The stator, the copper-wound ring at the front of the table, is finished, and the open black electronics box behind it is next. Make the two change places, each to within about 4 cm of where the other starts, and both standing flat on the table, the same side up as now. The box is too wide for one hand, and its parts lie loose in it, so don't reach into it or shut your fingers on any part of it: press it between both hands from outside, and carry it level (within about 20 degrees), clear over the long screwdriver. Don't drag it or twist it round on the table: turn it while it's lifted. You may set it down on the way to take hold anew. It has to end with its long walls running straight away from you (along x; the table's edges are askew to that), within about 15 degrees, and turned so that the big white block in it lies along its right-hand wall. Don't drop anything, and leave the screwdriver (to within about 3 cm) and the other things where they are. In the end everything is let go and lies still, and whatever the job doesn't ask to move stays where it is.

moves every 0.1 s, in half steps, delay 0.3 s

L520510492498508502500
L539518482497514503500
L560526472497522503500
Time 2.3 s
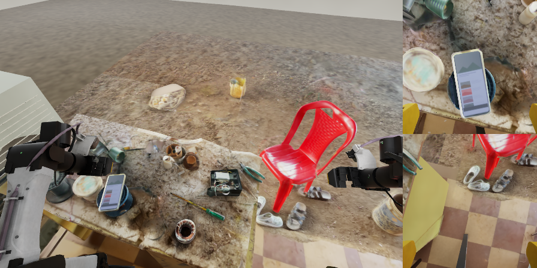C546 R629641329503588547600500493094 L407642344504588548600500492094

L569520466501526504500
L570514465501524504500
L569518466501524504500
L567522466501524504500
L568524464499524504500
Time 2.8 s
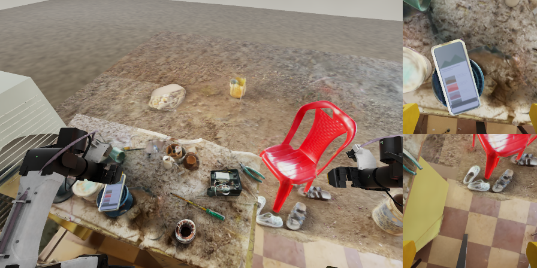C546 R629641329503588547600500493094 L417648340509590542598500479094

L542510477502514502500
L544512479503514503500
L551518475503518503500
L565528466499524504500
L542514477502514502500
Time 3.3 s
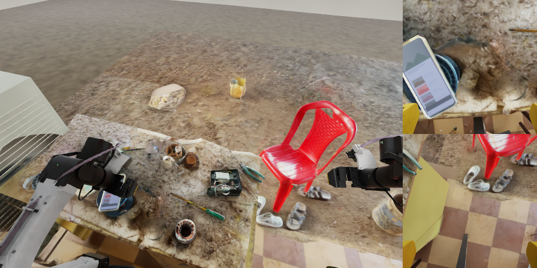C546 R629641329503588547600500493094 L431655334514592536592502461094

L544516479502514500500
L550520477502516502500
L565530468498524502500
L542518479500514502500
L543522481500514502500
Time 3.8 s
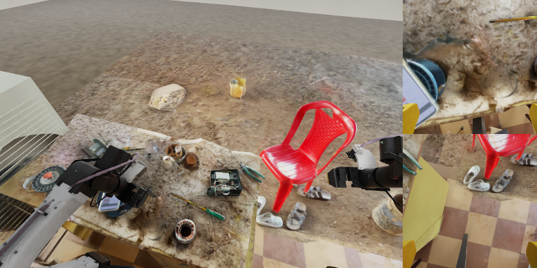C546 R629641329503588547600500493094 L442661329517593532585503447094

L552532479499516504500
L566542472495520503500
L544530479495512503500
L543530481497512503500
L552534479498516502500
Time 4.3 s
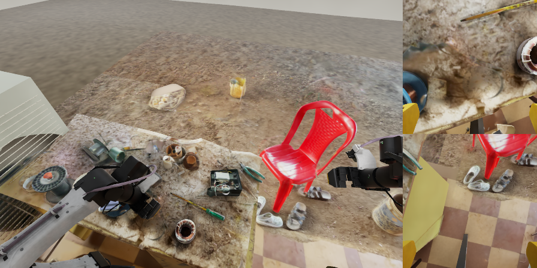C546 R629641329503588547600500493094 L454667323520594528576503435094

L564544471495522503500
L542532479495514503500
L544532477497514503500
L553536475498518502500
L564548469495522505500
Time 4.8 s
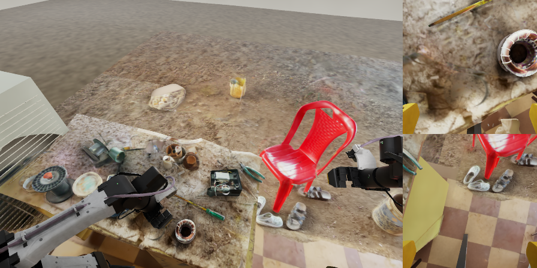C546 R629641329503588547600500493094 L465675318521595522567503425094

L540536476495514505500
L538532478495514503500
L539526480496514499500
L544530479496516501500
L536530477495514503500
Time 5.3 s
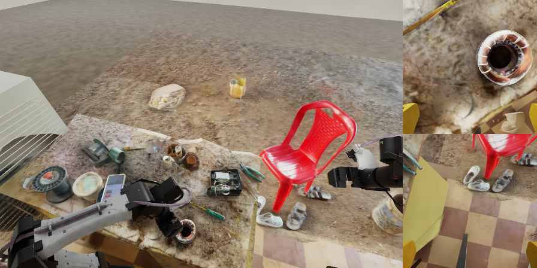C546 R629641329503588547600500493094 L475682314520596517557503418094

L531524480496512501500
L522514484496510499500
L520512486496508499500
L520512486498508500500
L522512486498510500500
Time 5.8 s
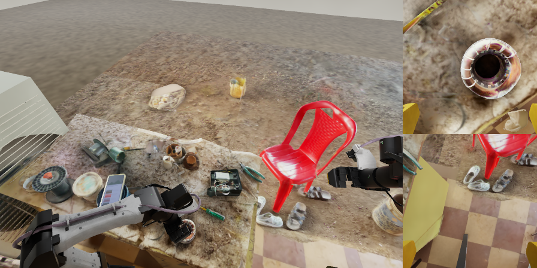C546 R629641329503588547600500493094 L481688311520597514551502414094

L520512486498510500500
L519512488498510500500
L522512486496510499500
L517510487496510499500
L512504491498508500500
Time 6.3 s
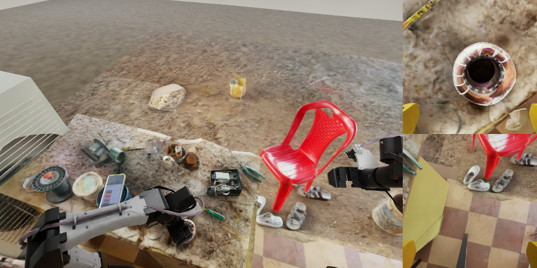C546 R629641329503588547600500493094 L484690310520597513548502413094

L512498492498506498500
L512498492498506498500
L510498492498506498500
L510498492498506498500
L510498494
L509498498
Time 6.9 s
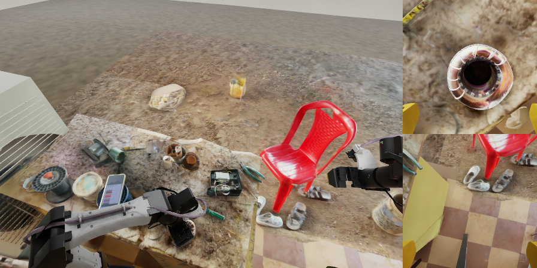C546 R629641329503588547600500493094 L485691309519597512547501412094

L506496499
L504496501
L503494503
L503494503
L503494503
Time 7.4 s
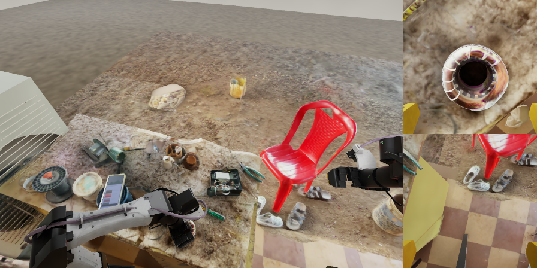C546 R629641329503588547600500493094 L485692308520598510545500411094

L503494503
L503494503
L503494503
L503496503
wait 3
L507518504
L513538505
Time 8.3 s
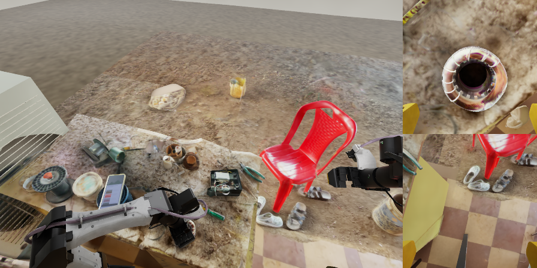C546 R629641329503588547600500493094 L486691308520597511545500410094

L508560502
L493574494496500507500
L480566487495500511500
L474562486495500511500
L478558487496500509500
L476560486495500511500
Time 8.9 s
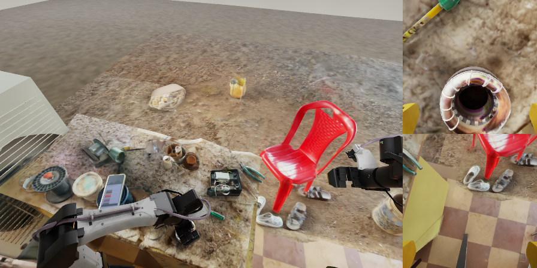C546 R629641329503588547600500493094 L491697311525596513545500410094

L474556486495500511500
L474550486495500511500
L474544486496500509500
L474544486496500509500
L474544486496500509500
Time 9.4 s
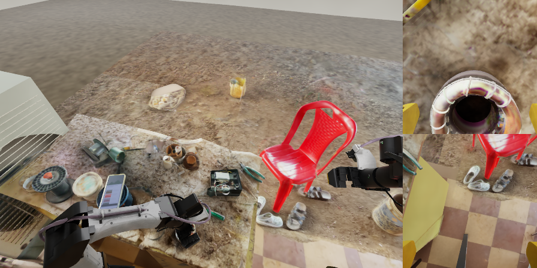C546 R629641329503588547600500493094 L491703311525596513544500410094

L474546486495500511500
L474542486495500511500
L473536486495500511500
L474530486496500509500
L476526488496500507500
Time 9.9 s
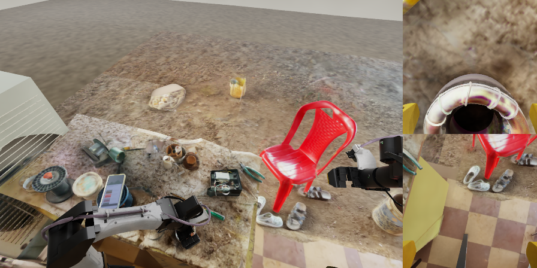C546 R629641329503588547600500493094 L491707311524596513544500410094

L474526486496500509500
L474526486496500509500
L480520489496500507500
L487512493
L493506496
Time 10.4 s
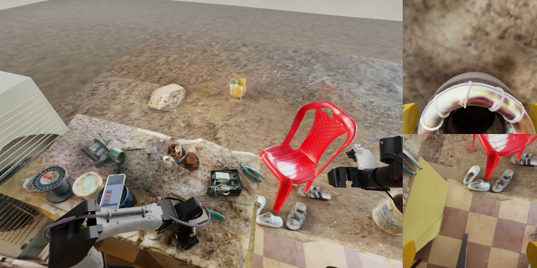C546 R629641329503588547600500493094 L490709310523597512544500410094

L496504499
L496502499
hold
hold
hold
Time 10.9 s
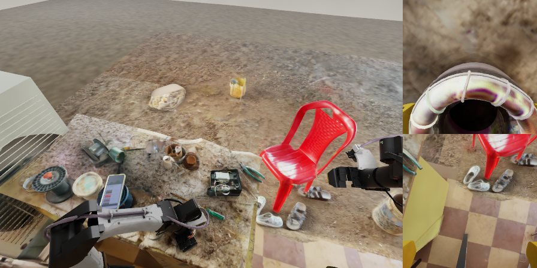C546 R629641329503588547600500493094 L488711309521597511544500410094

L500500500500500500460
L500500500500500500460
L500500500500500500460
L500500502502498500460
L500500502502498500460
L500476502
L500452500
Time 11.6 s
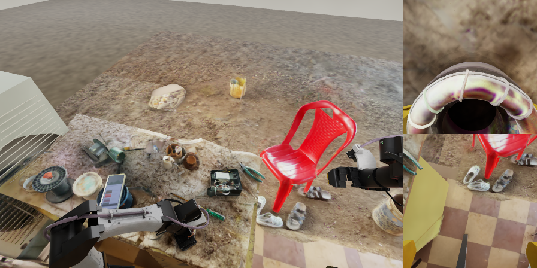C546 R629641329503588547600500493094 L488711309521597510544500410083

L510414500
L525380506504500491490
L575372513509504479490
L595384524516504467490
L611396519516506467490
L590420508509506477490
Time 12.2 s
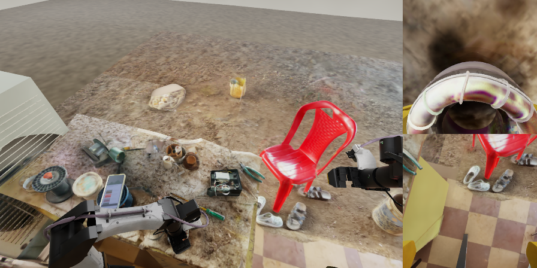C546 R629641329503588547600500493094 L481707305506600503543500410083

L602438503508506481490
L616446502509508479490
L625450500509508479490
L596448503507504479490
L596446503507504477490
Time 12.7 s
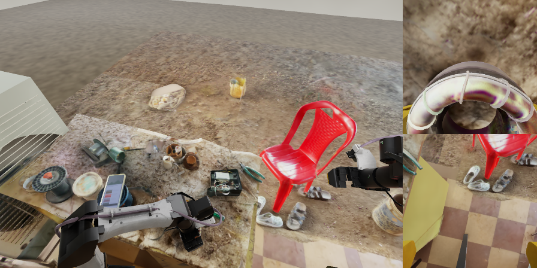C546 R629641329503588547600500493094 L495699305512599505537501407083

L602444503507506477490
L623444499507508477490
L598442500507506477490
L597442499507506477490
L603442499507508479490
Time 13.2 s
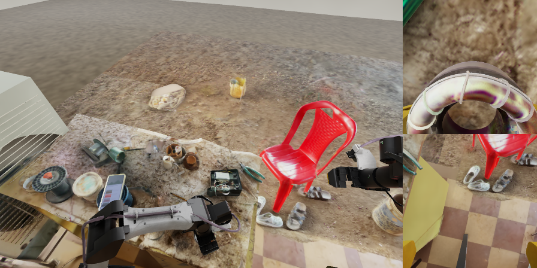C546 R629641329503588547600500493094 L510701302512599504531500405083

L624442497505510477490
L601440498506508475490
L593450496506508475490
L595456499505510477490
L590454500505508477490
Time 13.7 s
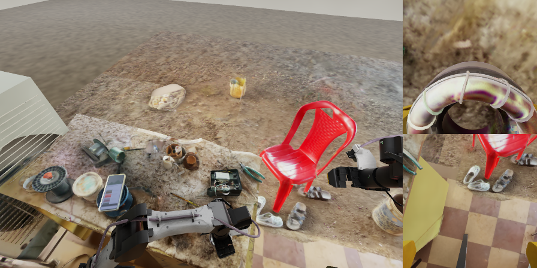C546 R629641329503588547600500493094 L525704300512599504526500403083

L568468499505506477490
L549474501505504479490
L546476504505504479490
L534484506504502482490
L524488503503502486490
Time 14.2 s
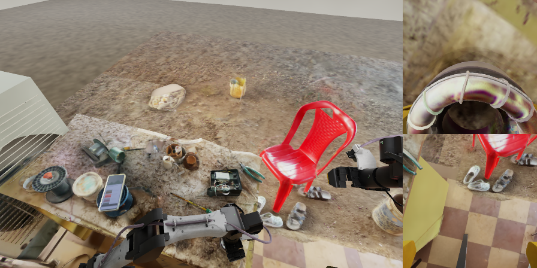C546 R629641329503588547600500493094 L534709298513599503522500402083

L520486502503502486490
L516490500503502488490
L516490500502502490490
L516496502502502492490
L516500502502502492490
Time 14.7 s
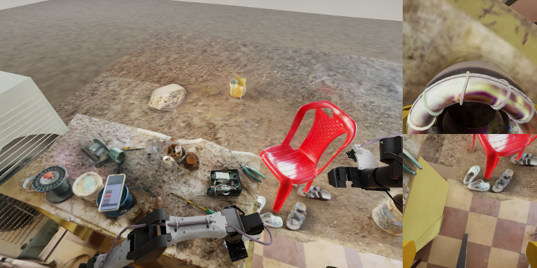C546 R629641329503588547600500493094 L537711299518598505522501402083

L516506500502502492490
L515510499502502492490
L515510499502502492490
L514510501501502494490
L512510501
L512510501
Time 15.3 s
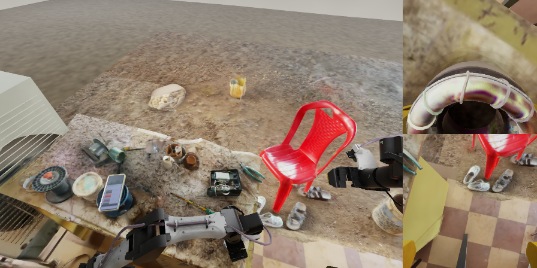C546 R629641329503588547600500493094 L537711299519598505521501402083

L512510501
L512510501
L512510501
L512510501
L512510501
L512510501
L512510501
L512510501
L512510501
L512510501501500494514
L512510501501500494512
L512510501501500496510
L504504499
L506502499
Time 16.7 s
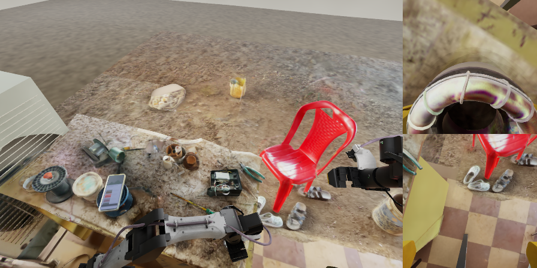C546 R629641329503588547600500493094 L538711299521598505521501402088

L506500499
R488510508502492502500 L506472501
R476518515503482505500 L506444501
R462530524505472507500 L509416504
R449532527508464508500 L517396506502500490500
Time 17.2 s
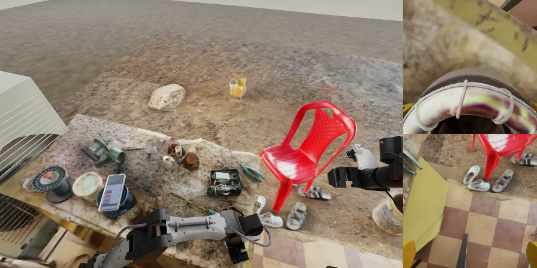C546 R629641329503588547600500493094 L538713299521598505521501402093

R445530524508462510500 L517394506502500490500
R435532526509456512493 L509398525505490489500
R427532531511450513493 L500406543505480487500
R440524521510460510500 L495434540504482491500
R440526521510458510500 L486440560505470489494
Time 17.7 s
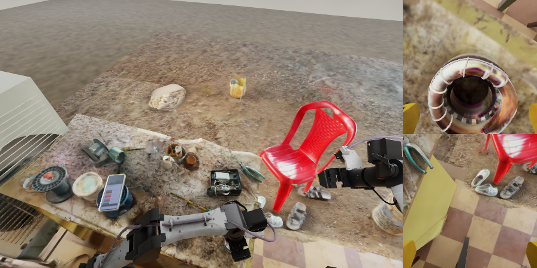C546 R624649334493587548600503507093 L538700298519598504521500402093

R436534529509454512500 L479440583507460485494
R442530522506460512500 L478442579507462487500
R439534523506458512494 L469438583509458486495
R437536527508456512494 L464438586509456486495
R442532522508460512500 L466440576509462488500
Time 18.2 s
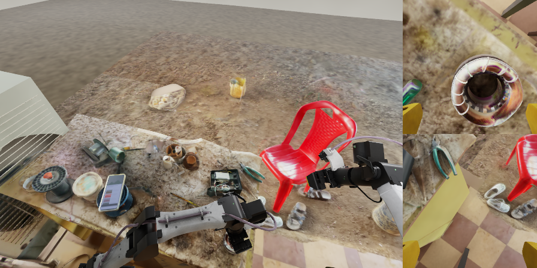C546 R615655340477583550595507531088 L537695305519598507533501405088

R442536522505458513500 L462444586509460488500
R439534525507456514500 L459452589509458488500
R439534523508458512500 L461454583509460488500
R433540524507454514494 L458456587511456486492
R428542527509450514494 L458458587511450486492
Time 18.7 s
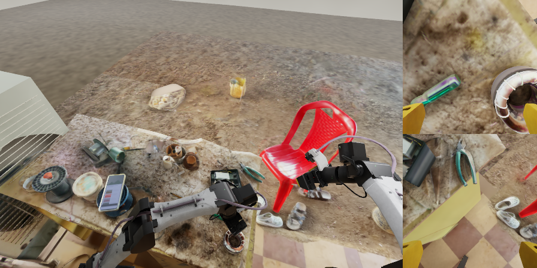C546 R606661346462580547585510552082 L532693318520597515553502415084

R442532520507460514500 L463458563511460488500
R438534519507458514500 L462462569511458488500
R433532524511452515500 L460464579511454488500
R442526520509460512500 L464460568510462490500
R441522526513458515494 L458466577511458488493
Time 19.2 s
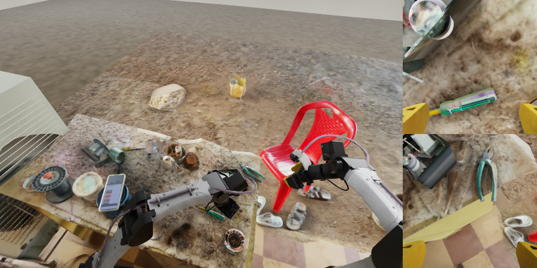C546 R597670352447576538569513571077 L527694331518596523572503430077

R436514537519454517494 L459474583511454488493
R444508530517462514500 L463476565508462492500
R440516529515458516500 L464476560508466494500
R435516534517454516500 L472480553510472494500
R444510528515462516500 L478480542508478494500
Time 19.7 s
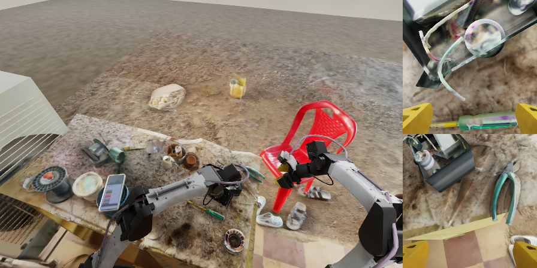C546 R587679357435572525550515585071 L522694343516594530586502448070

R441520524515458516493 L480482534507484495500
R438518529516454518493 L482484525505488497500
R447510527515462516500 L485484521505490497500
R443520526514460518500 L485484519504492499500
R442516528516458518500 L483484519504492499500
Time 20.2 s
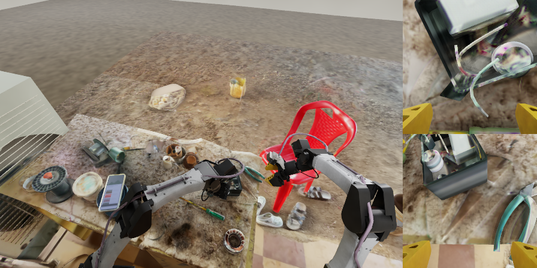C546 R579686363427567512528513595066 L520694348514593533591501459070

R446514529516462518500 L486486517504494499500
R448516521514466518495 L489486512
R454510520515470516495 L495486505
R457508519515472516500 L498488500
R462508516511474515500 L500486498
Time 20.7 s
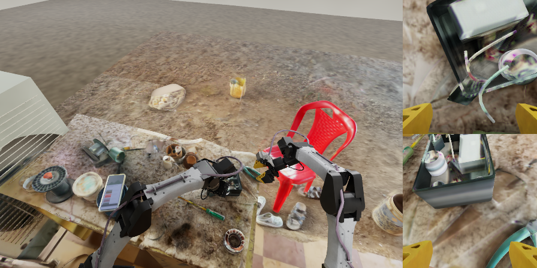C546 R570692369422562497504510599064 L518693351513593535592501462070

R466508513509478514500 L500486498
R473502510509486512500 L502486498
R476500507508488512500 L502488498
R474498506506488512500 L500496498
R472504508506486512500
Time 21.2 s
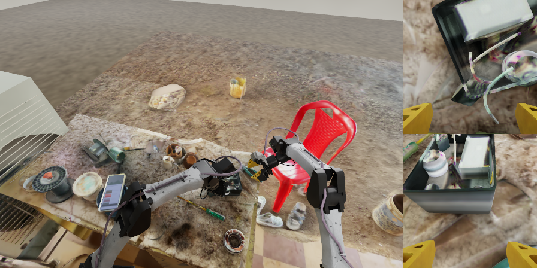C546 R565696372421560488490506599060 L518693351513593535593501462070

R472510508504486511500
R472508506504488511500
R476504505504490511500
R482498500504494509500
R484496500502496509500
